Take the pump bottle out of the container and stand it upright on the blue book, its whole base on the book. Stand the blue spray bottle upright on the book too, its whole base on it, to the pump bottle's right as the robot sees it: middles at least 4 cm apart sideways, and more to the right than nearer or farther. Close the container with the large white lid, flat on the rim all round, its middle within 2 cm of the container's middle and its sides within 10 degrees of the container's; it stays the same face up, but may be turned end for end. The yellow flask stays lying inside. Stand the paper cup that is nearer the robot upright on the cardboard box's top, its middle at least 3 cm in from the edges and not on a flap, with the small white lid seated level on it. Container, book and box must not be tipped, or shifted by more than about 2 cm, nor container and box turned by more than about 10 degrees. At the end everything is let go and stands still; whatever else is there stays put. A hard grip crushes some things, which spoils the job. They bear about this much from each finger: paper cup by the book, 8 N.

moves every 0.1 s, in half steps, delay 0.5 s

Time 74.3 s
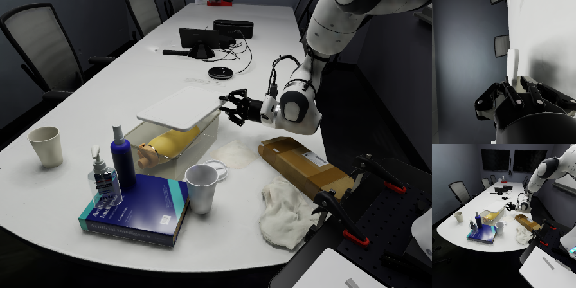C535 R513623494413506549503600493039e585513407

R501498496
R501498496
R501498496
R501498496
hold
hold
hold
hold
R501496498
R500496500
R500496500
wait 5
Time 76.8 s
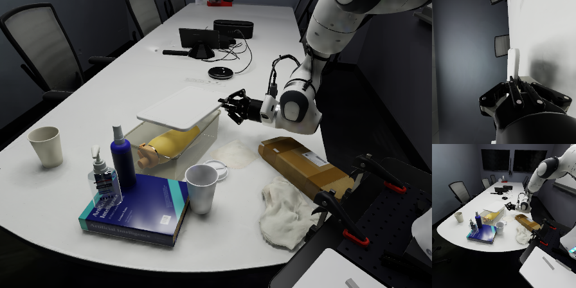C535 R513622493413506548503600493013e585512407

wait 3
R500468500
R500436500
R494424483501498498490
R486422463500496496490
R479442432498494493490
R472460410499492491490
R478476423501492492490
R478488421501494492490
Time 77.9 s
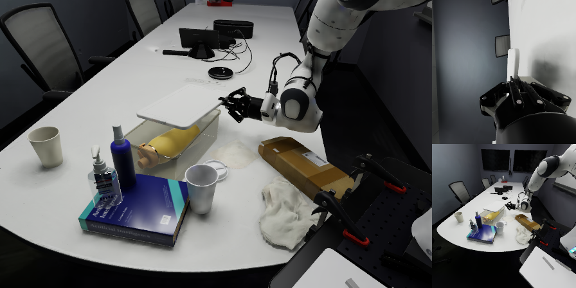C535 R513618494413506549503600494013e585508406

R480496428500494494490
R479498432502496494490
R482496451
R483494459503498497490
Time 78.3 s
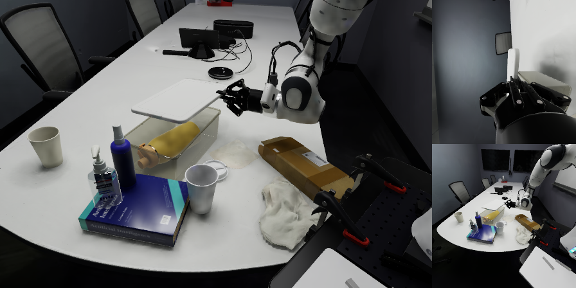C535 R509611484411509546506600492013e584499404

R483492466
R484492468503498497490
R483492472
R483492477e511488500
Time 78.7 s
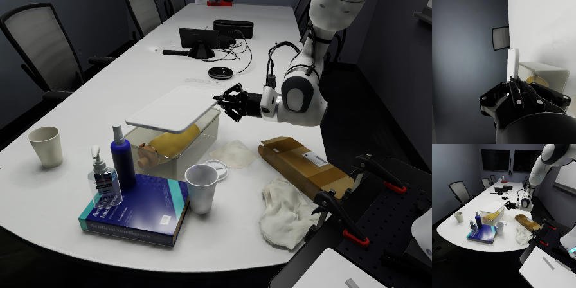C535 R507612474411513543510599492013e582494401

R484492479e513490500
R485490482504498500490
R487490484
R490490488
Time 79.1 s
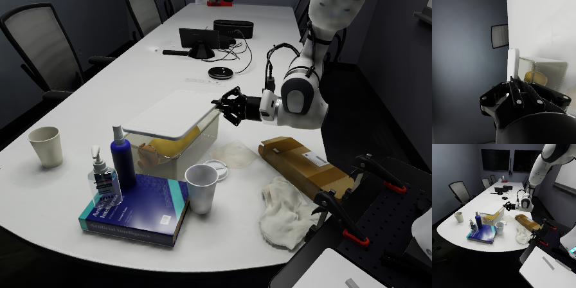C535 R506613470410514542512599492013e581493400

R490488492
R493488497
R493488502
R492488504
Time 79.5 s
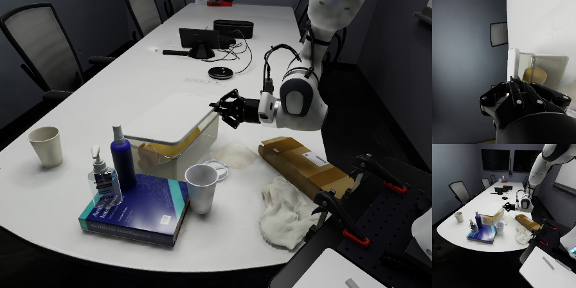C535 R505613466410515541513599492013e581492400

R492488504
R494488504
R499492504
R500496504
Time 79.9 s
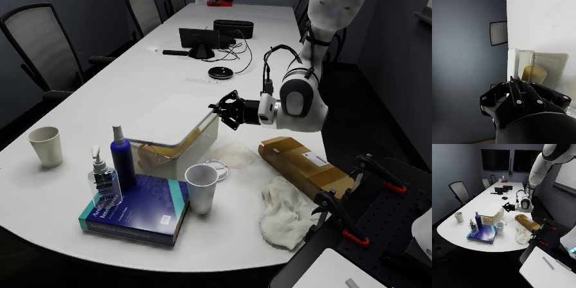C535 R504613464410516540514599492013e581491400

hold
hold
hold
hold
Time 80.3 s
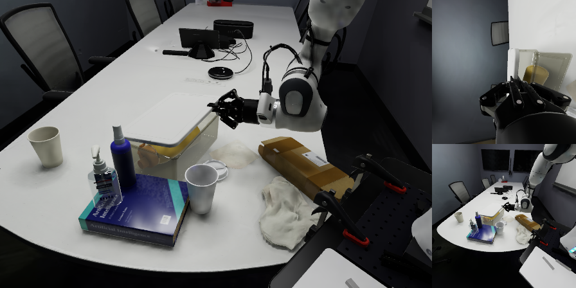C535 R503612465410514541513599494013e582491400

hold
hold
hold
R499512497
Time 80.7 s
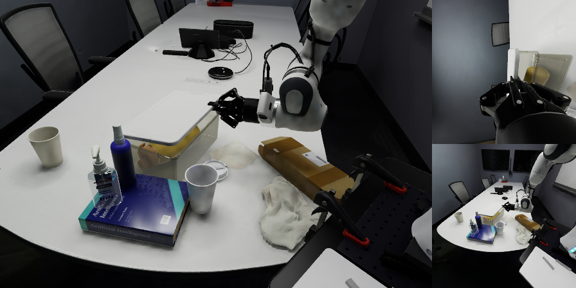C535 R504612465410514541513599494013e582491400

R500518496
R500524496
R500528496498500499490
R499530497
R496530499
R495532502
R494526504
R495522507
R496522505
R496522505
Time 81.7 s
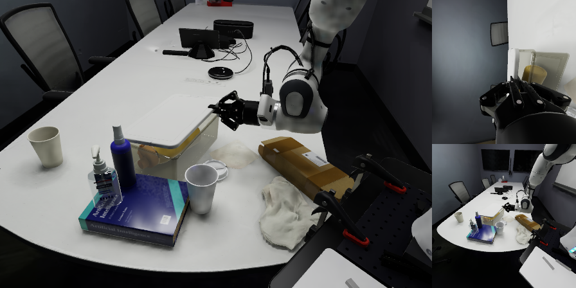C535 R504614464410515541513599493013e582492400

R496522505
R496522505
R496520505
R499516504
R499510502
hold
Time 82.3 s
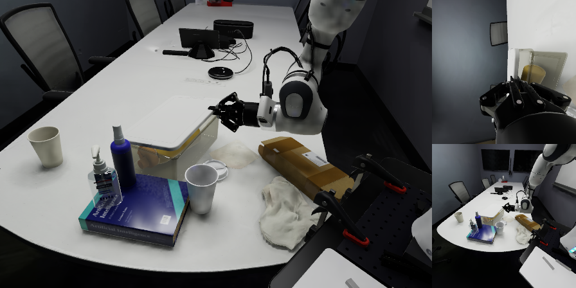C535 R504615464410515541513599493013e582493401

hold
hold
hold
hold
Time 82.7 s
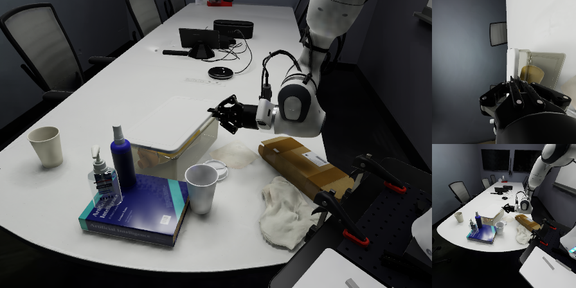C535 R503618464410515541513599493013e582495401

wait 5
R500496500
R500496500
R500496500
R500496500
R500496500
R500496500
R500496500500500500514
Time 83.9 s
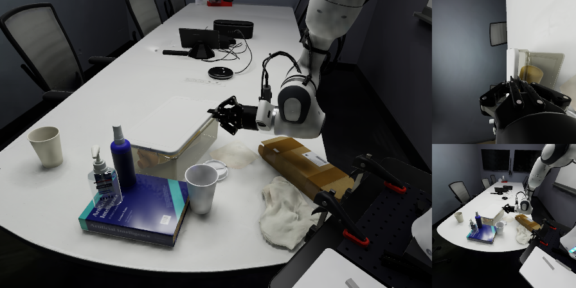C535 R504618464410515541513599493013e581496402

R500496500500500500507
R500496500500500500507
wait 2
R501502496
R501502496
R501502496
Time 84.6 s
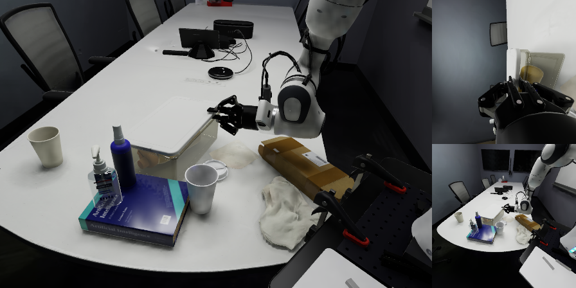C535 R503617465410514541513599493019e581495401

R501502496
R501502496
R501502496
R514500490
R527498485
R539494481
R544488478
R553482473
R559480469
R548482456516490502500
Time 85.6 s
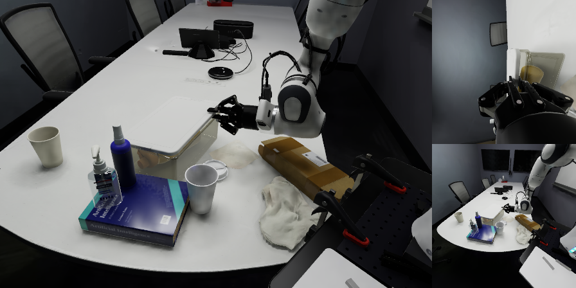C535 R504618464410515541513599493020e582495401

R537484448529480498500
R523490440538472495500
R511494438543468495500
R502498437547466494500
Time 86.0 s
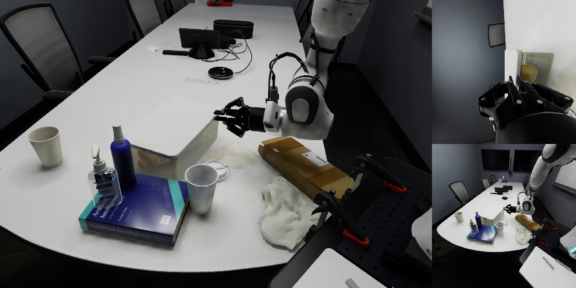C535 R511618461411517542514599491020e583493401

R497504433548466492500
R494510430548464492500
R493514429548464492500
R494514431547462494540
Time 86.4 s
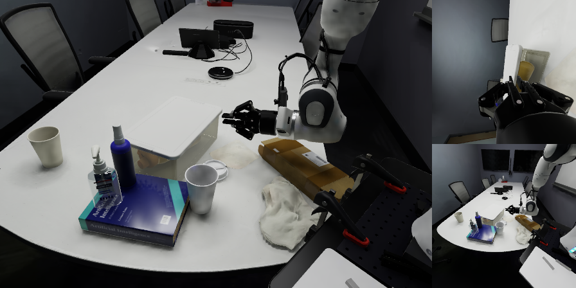C535 R515617455408515536517598504020e584492401

R497516435547464494540
R498516437547464494540
R499516440547464494540
R498516437547462494540
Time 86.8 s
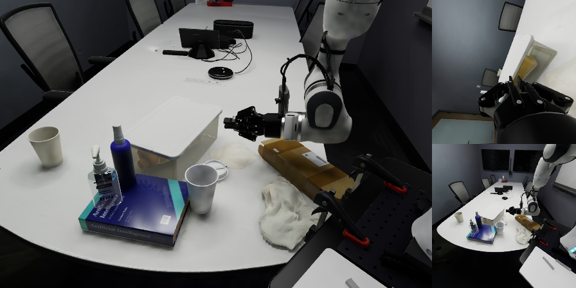C535 R516617445404513523520593531020e583492401

R498516437547462494535
R497514435547462494525e487504495
R497514435547462494516e486498492
R499514440547462494506
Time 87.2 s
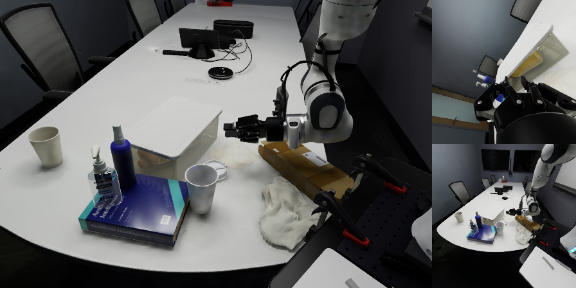C535 R515619437402515510518582554052e580492400

R501514445547464490500
R503512448547464490500
R502508449547462488500
R503506446547462488500
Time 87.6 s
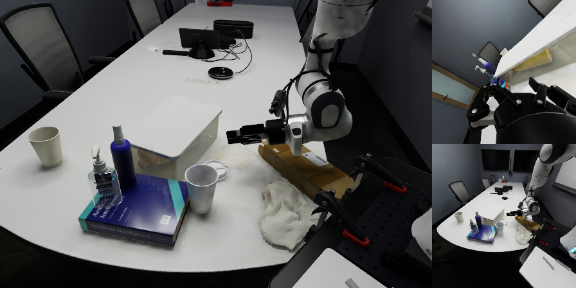C535 R515620428402519496510567573087e577492398

R505506442547462488500
R505508436547464490500
R506510432547464490500
R509510431544464491500
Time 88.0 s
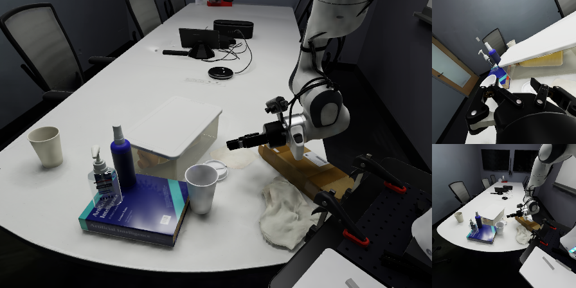C535 R514622422404525485499549587087e574491395

R509508435540468491500
R508506443533472493500
R509502459524480494500
R511502466519482494500
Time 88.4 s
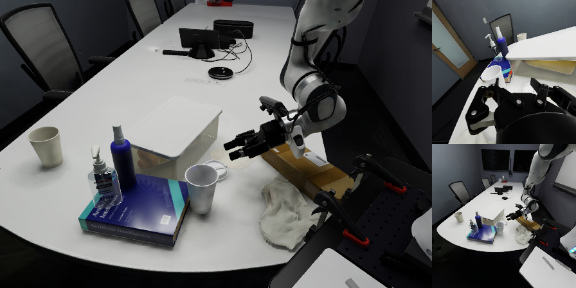C535 R514624414409535477487528595087e570487391

R511502470518484496500
R511502472516484497500
R509502471516484497500
R509502471516484497500
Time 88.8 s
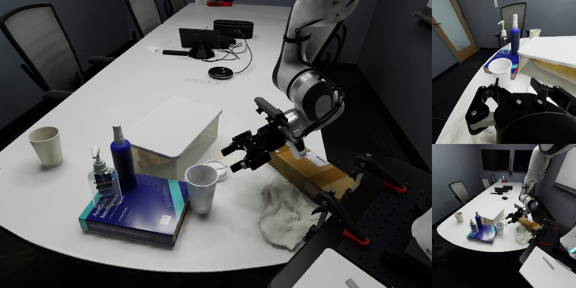C535 R513625407414543472476513596087e567484386

R509502471516484497500
R507502475514486497500
R506500483510490497500
R506500489507494498500
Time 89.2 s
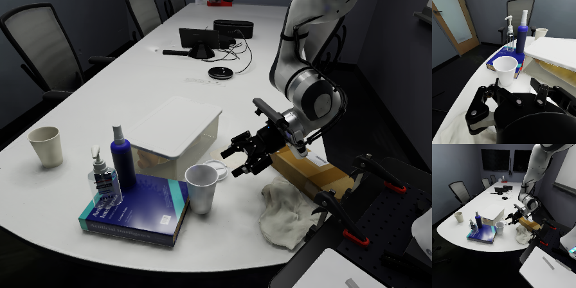C535 R514626403416547471471507595087e566481384

R507500494504494500500
R507500494
R506500496
R507500494
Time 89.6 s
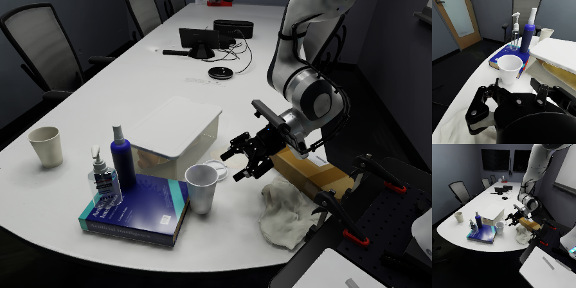C535 R514626400419550470466502594087e565480382

R504500495
hold
hold
hold
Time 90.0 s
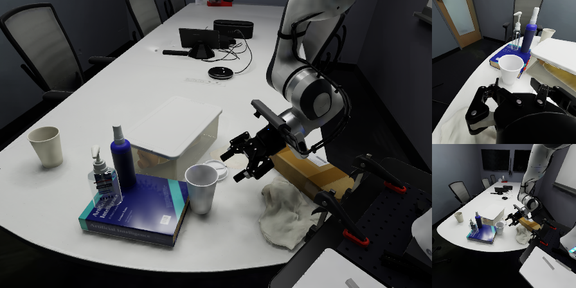C535 R514626400419550470465500594087e565480381

hold
hold
R475514493
R453528482
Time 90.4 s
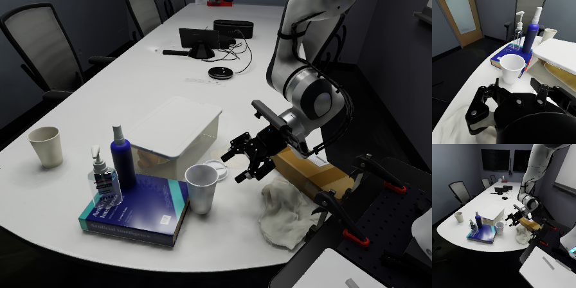C535 R515626399420551469464500593087e565480381

R438538479
R430546482
R437550487
R444552490
R453550495
R458546497
